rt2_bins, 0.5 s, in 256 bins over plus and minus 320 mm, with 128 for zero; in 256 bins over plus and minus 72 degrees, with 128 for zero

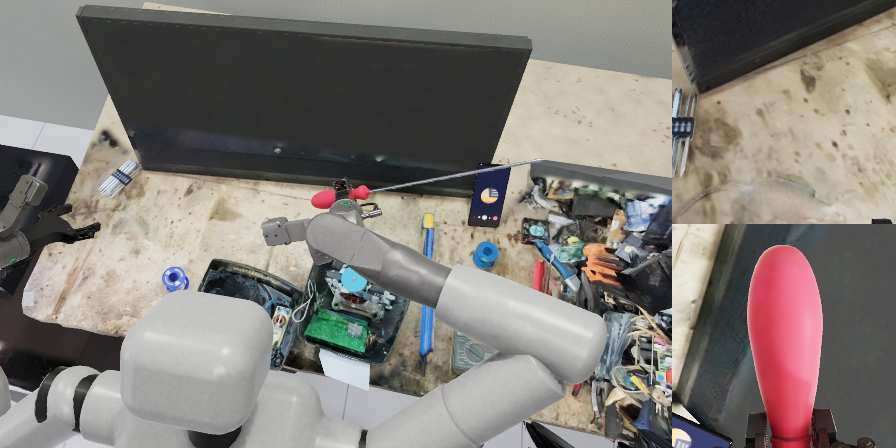R 447 -96 313, 71 6 -70, 61 46 65, 22. L 363 436 189, 76 -31 -56, -37 -93 2, 72. Camera -110 -185 1237, 47 10 -88, 20 -98 0

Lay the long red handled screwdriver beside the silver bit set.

0 123 143 139 118 124 136 255 128 128 128 128 128 128 0
